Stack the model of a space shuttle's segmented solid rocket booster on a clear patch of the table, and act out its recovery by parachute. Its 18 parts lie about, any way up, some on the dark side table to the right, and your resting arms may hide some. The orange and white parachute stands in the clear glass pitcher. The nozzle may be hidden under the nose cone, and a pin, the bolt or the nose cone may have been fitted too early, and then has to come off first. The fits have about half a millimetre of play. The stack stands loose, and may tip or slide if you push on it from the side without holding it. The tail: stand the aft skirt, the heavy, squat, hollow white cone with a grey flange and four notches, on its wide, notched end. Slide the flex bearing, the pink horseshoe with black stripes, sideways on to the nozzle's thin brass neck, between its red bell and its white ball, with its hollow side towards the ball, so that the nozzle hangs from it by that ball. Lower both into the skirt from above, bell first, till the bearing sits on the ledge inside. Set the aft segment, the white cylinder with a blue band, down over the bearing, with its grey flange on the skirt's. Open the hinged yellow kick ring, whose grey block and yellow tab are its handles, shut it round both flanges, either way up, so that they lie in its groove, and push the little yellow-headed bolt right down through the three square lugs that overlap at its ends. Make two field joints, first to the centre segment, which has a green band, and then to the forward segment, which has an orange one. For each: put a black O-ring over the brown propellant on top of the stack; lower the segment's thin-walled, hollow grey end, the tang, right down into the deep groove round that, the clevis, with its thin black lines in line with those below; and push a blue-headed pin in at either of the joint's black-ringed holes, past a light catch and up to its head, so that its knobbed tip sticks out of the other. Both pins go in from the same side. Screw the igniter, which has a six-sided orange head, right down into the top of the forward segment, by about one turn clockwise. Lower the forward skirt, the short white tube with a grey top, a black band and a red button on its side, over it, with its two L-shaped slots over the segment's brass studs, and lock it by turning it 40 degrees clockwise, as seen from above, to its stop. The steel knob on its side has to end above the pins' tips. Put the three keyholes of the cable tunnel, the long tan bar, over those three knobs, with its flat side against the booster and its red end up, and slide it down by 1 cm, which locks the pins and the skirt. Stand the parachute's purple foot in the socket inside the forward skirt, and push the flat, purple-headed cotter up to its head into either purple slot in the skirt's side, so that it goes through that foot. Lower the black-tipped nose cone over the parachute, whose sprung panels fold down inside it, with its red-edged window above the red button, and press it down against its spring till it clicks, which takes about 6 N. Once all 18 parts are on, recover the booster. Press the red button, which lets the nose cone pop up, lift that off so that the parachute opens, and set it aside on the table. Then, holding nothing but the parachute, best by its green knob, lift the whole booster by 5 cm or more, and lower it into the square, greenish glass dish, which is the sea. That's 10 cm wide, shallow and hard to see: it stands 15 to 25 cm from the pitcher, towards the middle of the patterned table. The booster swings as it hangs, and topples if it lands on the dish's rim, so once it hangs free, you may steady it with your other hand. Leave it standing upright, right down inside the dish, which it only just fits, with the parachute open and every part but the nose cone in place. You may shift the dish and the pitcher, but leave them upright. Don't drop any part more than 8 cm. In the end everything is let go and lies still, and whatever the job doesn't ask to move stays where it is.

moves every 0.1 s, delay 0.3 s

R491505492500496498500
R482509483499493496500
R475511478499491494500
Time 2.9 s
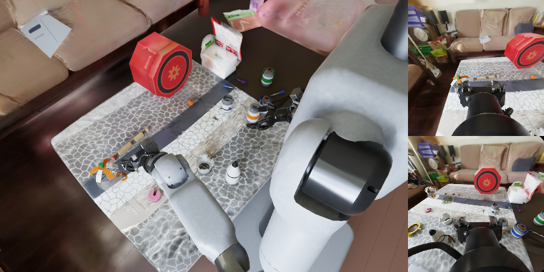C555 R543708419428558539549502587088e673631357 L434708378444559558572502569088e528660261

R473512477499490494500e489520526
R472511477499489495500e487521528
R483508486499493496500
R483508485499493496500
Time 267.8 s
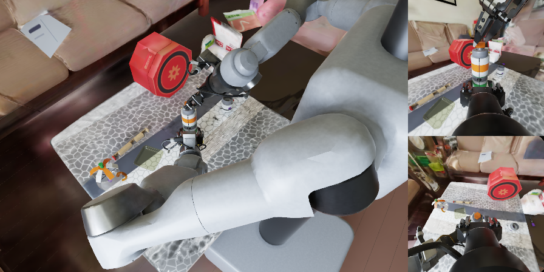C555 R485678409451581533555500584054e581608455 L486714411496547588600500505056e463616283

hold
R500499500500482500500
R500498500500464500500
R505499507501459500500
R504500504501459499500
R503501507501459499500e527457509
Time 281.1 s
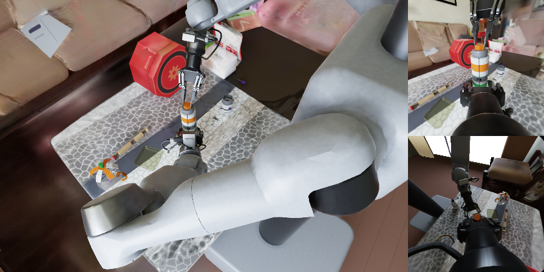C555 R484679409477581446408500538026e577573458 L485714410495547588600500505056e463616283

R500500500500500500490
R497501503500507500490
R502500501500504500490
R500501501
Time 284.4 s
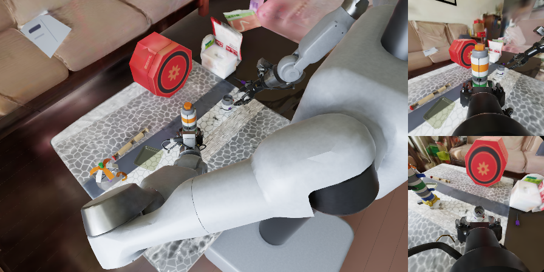C555 R535728463438576522532499595080e630595458 L485714410496547588600500505056e463616283

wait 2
R491509505
R485516508
R485515509
R491513509
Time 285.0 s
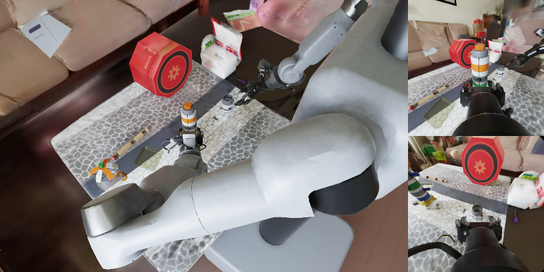C555 R533731464439576522534500594080e627597458 L485714410496547588600500505056e463616283

R492511506
R493510504
R496506503
R497505503
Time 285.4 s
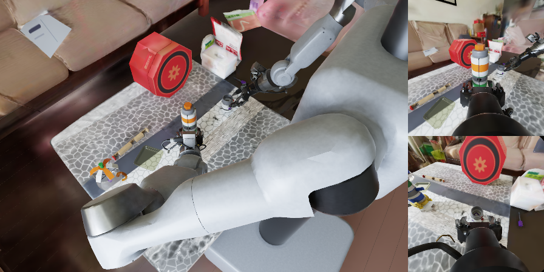C555 R528736467439576522533499594080e621601459 L485714410496547588600500505056e463616283

R496505502
R495506501
R496506502
R496506502
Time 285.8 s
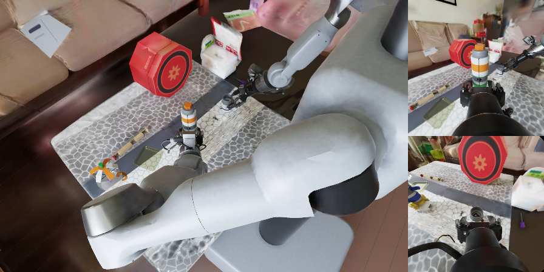C555 R527738468439576522534499594080e619603459 L485714410496547588600500505056e463616283

R497504502
R498502501500500500460
R500500501500500500460
R500500500500500500460
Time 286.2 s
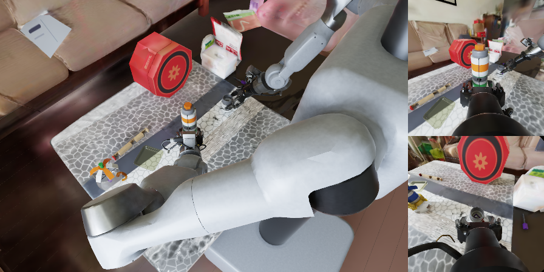C555 R525740468439576522533499594080e617605459 L485714410496547588600500505056e463616283

R500500500500500500460
R500500500500500500460
R500500500500500500460
hold
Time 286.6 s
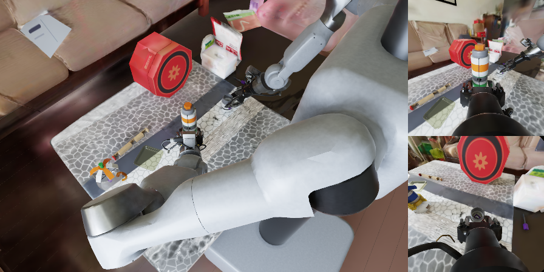C555 R525740468439576522533499594056e617604459 L485714410496547588600500505056e463616283

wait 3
R500485500
R500471500
R491454492500493501490
R485446481500486501490
R480440475500482501490
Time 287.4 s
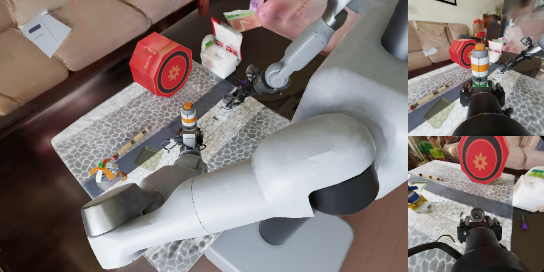C555 R526735469439576523534499594056e620601459 L485714410496547588600500505056e463616283

R479440472500479500490
R476442469500476501490
R474443468500474501490
R473448465500472501490
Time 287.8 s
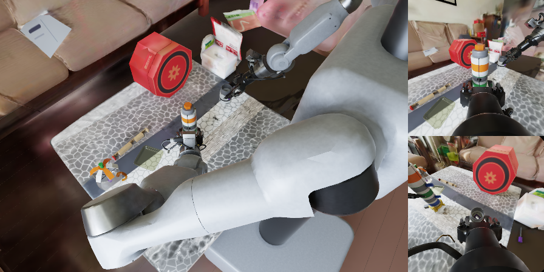C555 R520713459436576507509499600056e628590459 L485714410496547588600500505056e463616283

R470449464500470501490e490490503
R469452463500468501490e479492506
R467452464501468501490
R468453465501468501490
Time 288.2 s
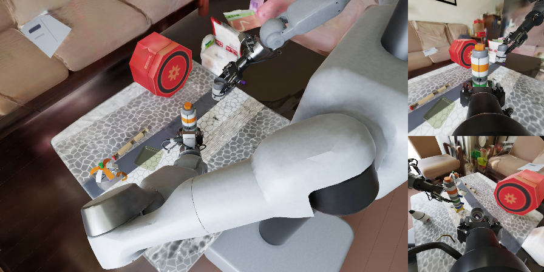C555 R510693444439576479467500594056e627582460 L485714410496547588600500505056e463616283

R467452464501468501490
R468461466501468501490
R467468465501467501490
R472485470501471500490
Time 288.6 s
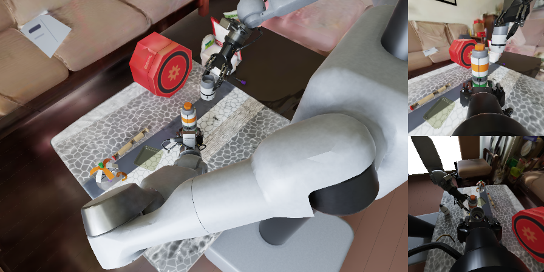C555 R497672424459576449423500563056e608577462 L485714410496547588600500505056e463616283

R473496474501475501490e440506491
R482504483501483500490e457510491
R487504488500488500490
R493501497500494500490
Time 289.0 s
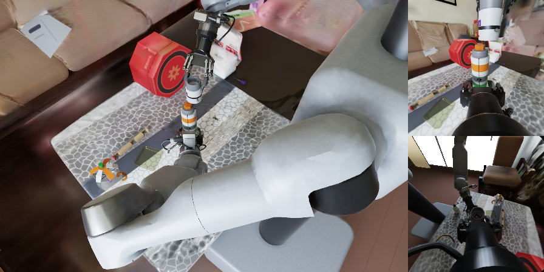C555 R487667411482576438404500527056e586575461 L485714410496547588600500505056e463616283

R496500500
R500500502
hold
hold
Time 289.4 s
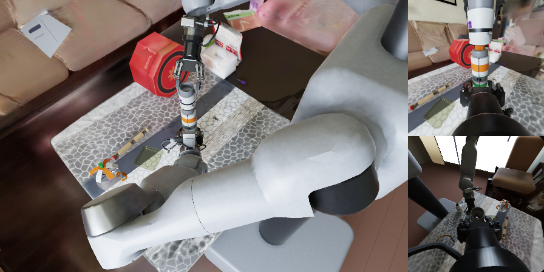C555 R484668409487576436402500519056e577577459 L485714410496547588600500505056e463616283

R500503500
R501505500499501500490
R501505501
R501505501
R500506501499500499490
R500505501
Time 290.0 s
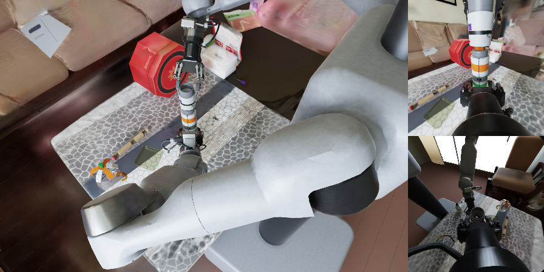C555 R485669409487575436402500520056e577578459 L485714410496547588600500505056e463616283

R500504500
R500504500
R500506500
R500507500
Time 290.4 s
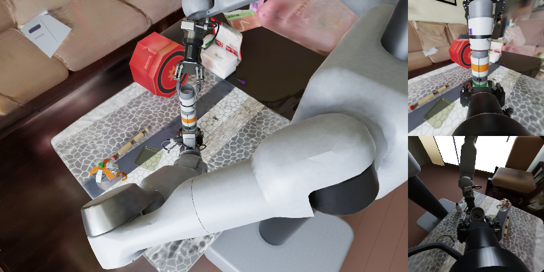C555 R485671409487575435402501520056e576579458 L485714410496547588600500505056e463616283

R500507500
R500508500
R500507500
R500507500
